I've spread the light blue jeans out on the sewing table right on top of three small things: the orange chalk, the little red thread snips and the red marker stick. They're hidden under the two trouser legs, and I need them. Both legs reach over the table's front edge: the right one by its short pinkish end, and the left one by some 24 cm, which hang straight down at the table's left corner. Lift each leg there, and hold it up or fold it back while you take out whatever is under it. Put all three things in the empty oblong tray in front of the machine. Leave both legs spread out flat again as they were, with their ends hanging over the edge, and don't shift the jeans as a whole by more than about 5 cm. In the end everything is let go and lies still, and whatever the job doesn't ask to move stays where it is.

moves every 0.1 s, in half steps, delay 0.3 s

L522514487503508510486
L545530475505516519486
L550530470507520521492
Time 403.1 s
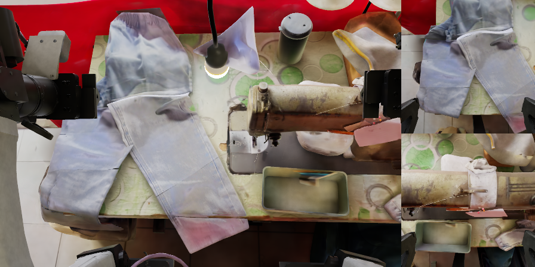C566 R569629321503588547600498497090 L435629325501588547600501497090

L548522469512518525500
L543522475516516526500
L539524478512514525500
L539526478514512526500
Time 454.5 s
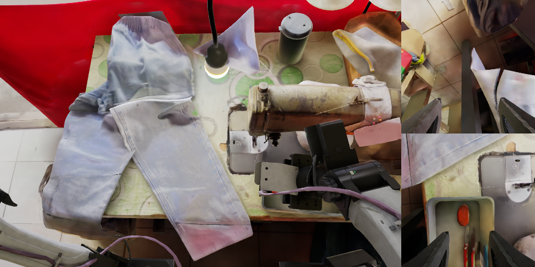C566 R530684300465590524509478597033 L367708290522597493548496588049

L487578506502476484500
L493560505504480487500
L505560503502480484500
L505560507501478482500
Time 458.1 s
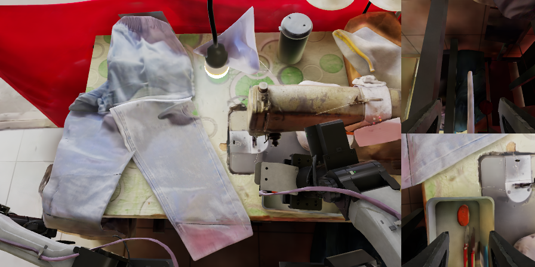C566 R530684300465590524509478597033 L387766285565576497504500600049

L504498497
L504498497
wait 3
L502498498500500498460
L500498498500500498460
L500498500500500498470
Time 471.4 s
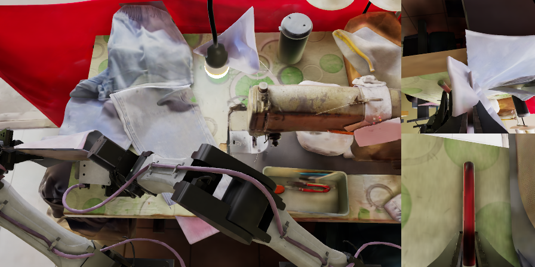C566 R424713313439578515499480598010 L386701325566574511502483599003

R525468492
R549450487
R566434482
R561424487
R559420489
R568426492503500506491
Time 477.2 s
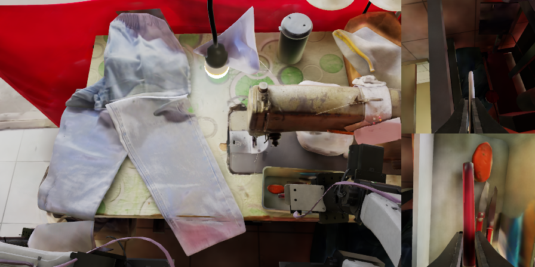C566 R549705297471592526499472596010 L382755275566575508507483598003

R494504489 L526534508485504496497
R494504487 L525532504487504496497
R494504485497498505491 L523530505485504496497
R494506485497498505491 L525530504485504496497
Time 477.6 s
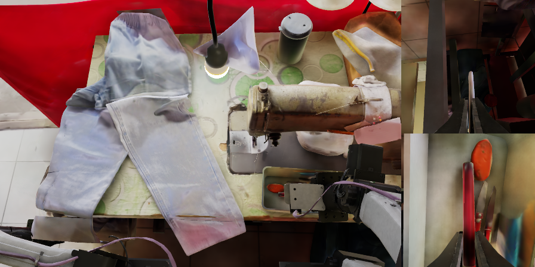C566 R549706298471592527499472596010 L382758280565576503507490599003

R494504485497498505491 L525526502487504494497
R493506483495498505491 L526526500487504494497
R495506482494498503491 L526524500487504494497
R495506481494498503491 L529520494487504492497
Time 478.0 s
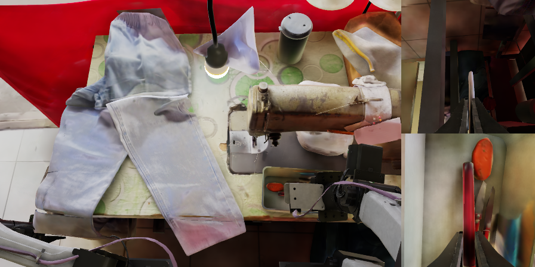C566 R549706299471592528499471596010 L382759283565576501507493600003

R497506480494498503491 L529518488489504492497
R497506478494498503491 L530518483491506491497
R497506478492498503491 L530516481491506491497
R497504478492498501491 L530516481491506491497
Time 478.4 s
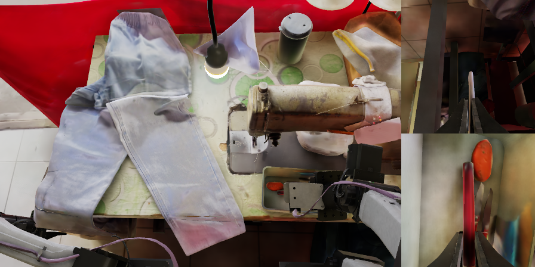C566 R548706299470591528499470595010 L382761286564577499507496600003

R497504478492498501491 L528516482493506493497
R497504478492500501491 L526514482493506493497
R499504482494500501491 L518508485495506495497
R500504484 L516504487497506496497
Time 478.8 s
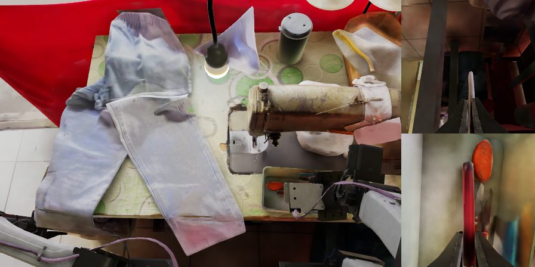C566 R548706299469591529499470595010 L382761286564576498506497600003

R501504490 L515502490497506496497
R501502494 L513500492499506496497
R503502495 L511498494499504496497
R504502497 L510498497
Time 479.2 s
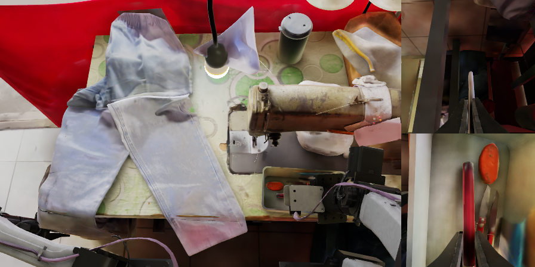C566 R548707297468591527499471596009 L384763284565576496506500600003

R504502497 L510496499
L508496499
L508496499
L506496499
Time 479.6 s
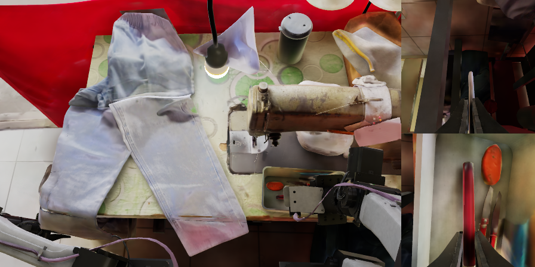C566 R547707297468591526499472596009 L384763284565576495507501600003

L506496499
L506496499
L506496499
L506496499
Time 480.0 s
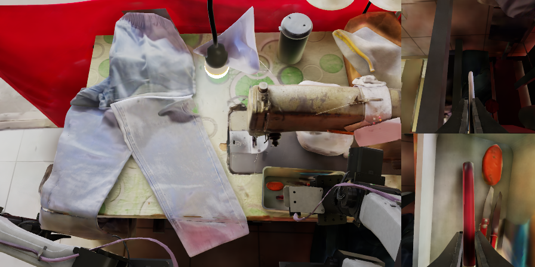C566 R547707297468591526499472596009 L384763284565576494509500600003

L504496501
L504496501
L504496501
L504496499
L504496499
L504496501
L504496501
L502498500
L502498500
hold
R500500502500500500514 L502498500500500498537
R500500502500500500514 L502498500500500498537
R498500502500500500512 L498502502500498500524
R494494511 L486508504501498506500
R492492515505500505500 L483510507503498510500
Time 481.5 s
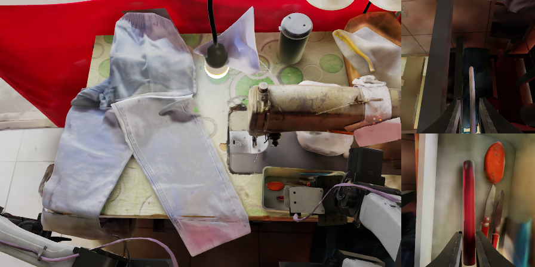C566 R548707296470592525498473596016 L386762283567574493510500600027

R492492515505500505500 L481510507503498510500
R492476511505500505500 L455500511503494510500
R491460505505500505500 L432490516503490510500
R492446503505500505500 L417466516502490516500
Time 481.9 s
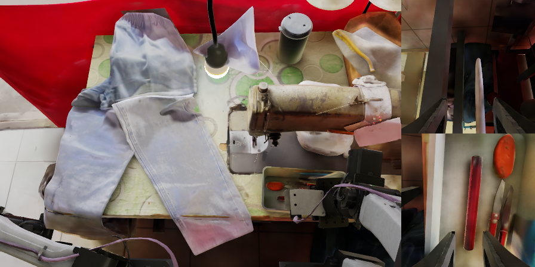C566 R549708295471593523498475597022 L387761283569572492510501599039

R491444497503500506500 L430444508500488514500
R488448488 L443426500498488514500
R487464484497500505500 L446430502500492514500
R483448480497500505500 L428400507502494530500
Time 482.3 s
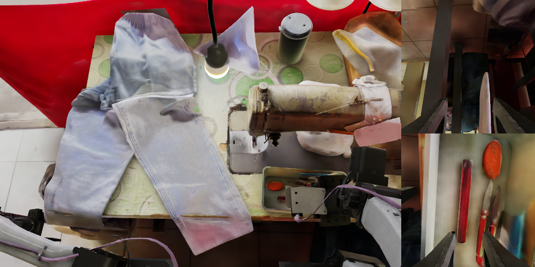C566 R549704296471592526498472596022 L378762286564577494510499600039

R481430481497500505500 L420378508502496540500
R470410486 L423354509501496550500
R458408488497502505500 L410346517503496562500
R465442481491504505500 L422374518504496556500
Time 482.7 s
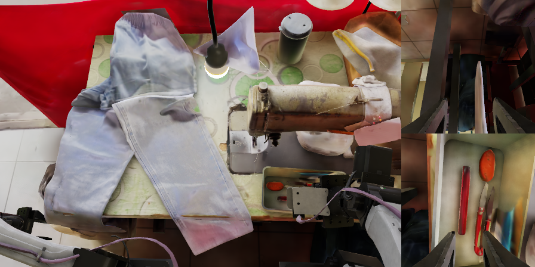C566 R548697294471592527498471596022 L375752286561579496506500600039

R485474480488508504500 L436412516503496544500
R500494486490508499500 L449448514501498534500
R503494493496506499500 L465464509500498526500
R504492501 L467462507502498524500
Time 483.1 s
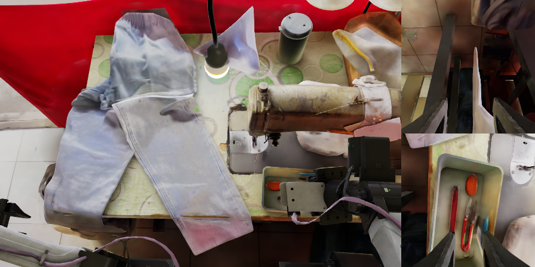C566 R542684294468590528495469595022 L367729287543590498505500600039

R505492505 L459456510504498526500
R503492506 L455456513504498528500
R501494506 L459458512504498526500
R501496504 L463462512504498524500
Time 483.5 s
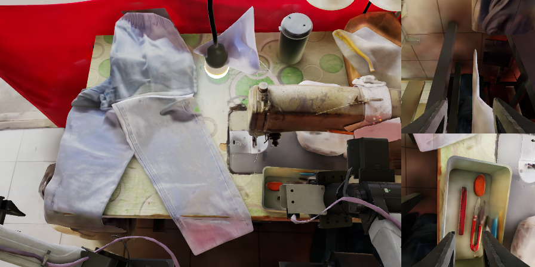C566 R542684292468592525498473596022 L366726287539592497505501600039

L463462510504498524500
L463466510504498524500
L465470509503498522500
L465474509503498520500
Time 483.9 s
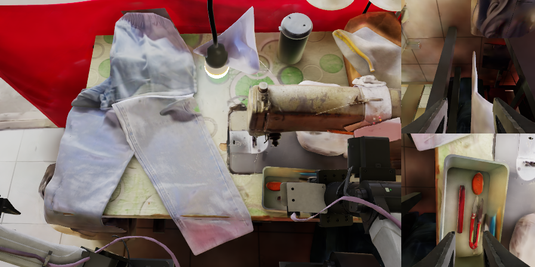C566 R542684292469592525499473596022 L365723287535594497505501600039

L465478509503498520500
L467478509503498520500
L467478509503500520500
L469480509502500516500
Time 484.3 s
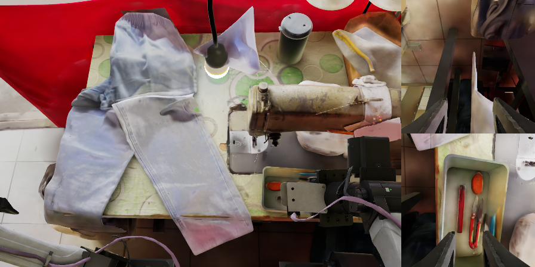C566 R542684292469592525499473596022 L365721287533594497504501600039

L477486507502500512500
L488496504
L494500501
hold
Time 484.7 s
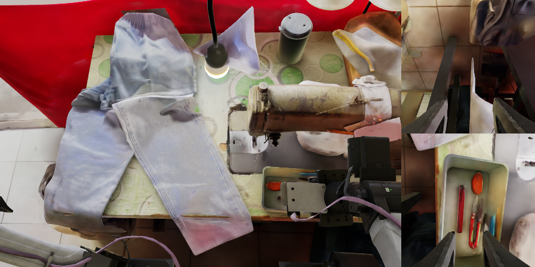C566 R542684292469592525499473596022 L362719288528596498504501600039

hold
hold
hold
hold
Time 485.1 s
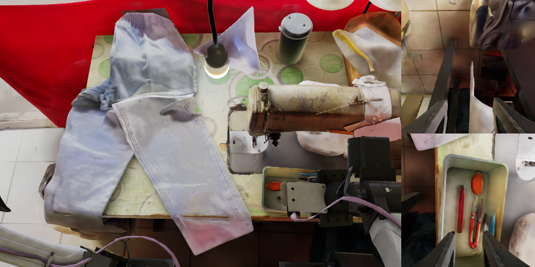C566 R542684292469592526499473596022 L360719288525597498504501600039

hold
hold
hold
hold
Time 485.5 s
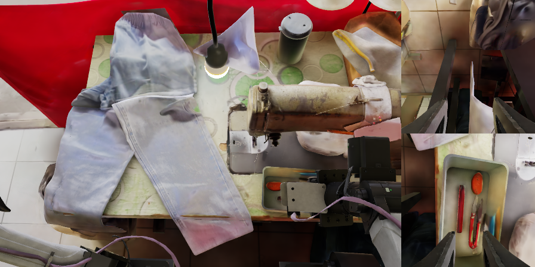C566 R542684292469592526499473596022 L360719288525597498504501600039

hold
hold
hold
hold
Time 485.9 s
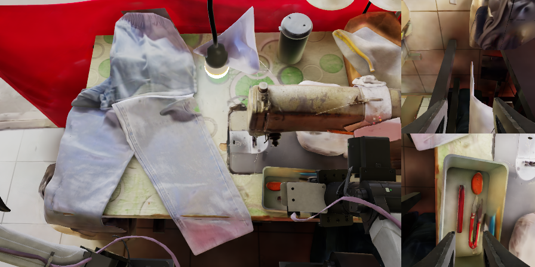C566 R542684292469592526499473596022 L360719289525597498504501600039

hold
hold
hold
hold
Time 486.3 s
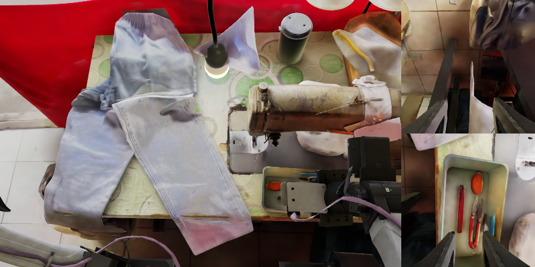C566 R542684292469592526499473596022 L360719289525597498504501600039

done
